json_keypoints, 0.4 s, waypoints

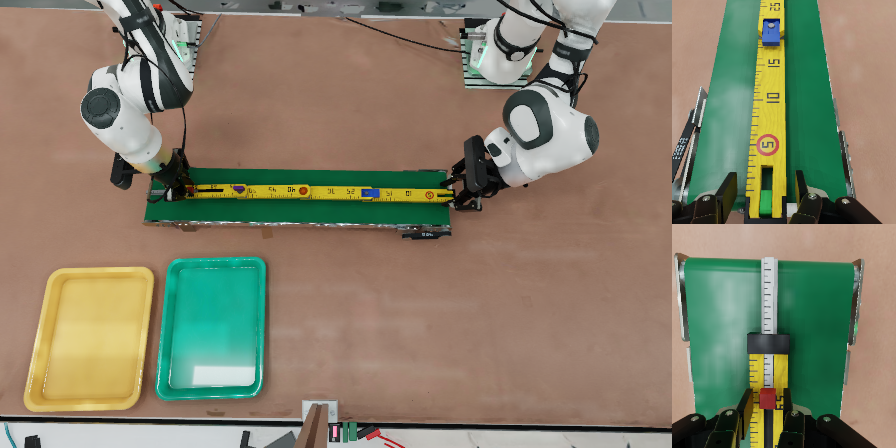R 464 -346 103, -1 7 -100, -100 -1 1, 29. L 469 302 101, -1 -55 -84, -100 1 0, 52. Camera 865 19 1036, -32 1 -95, -1 100 1
{"right": {"points": [465.6, -355.2, 223.1, 488.7, -346.1, 103.2, 440.0, -346.5, 103.7]}, "left": {"points": [470.1, 368.1, 201.0, 433.2, 302.6, 100.8, 505.6, 302.1, 100.6]}}

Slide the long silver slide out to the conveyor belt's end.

{"right": {"points": [465.6, -359.5, 279.8, 489.1, -350.3, 160.0, 440.4, -350.7, 160.3]}, "left": {"points": [469.9, 398.6, 248.3, 432.9, 333.2, 148.0, 505.5, 332.7, 147.8]}}
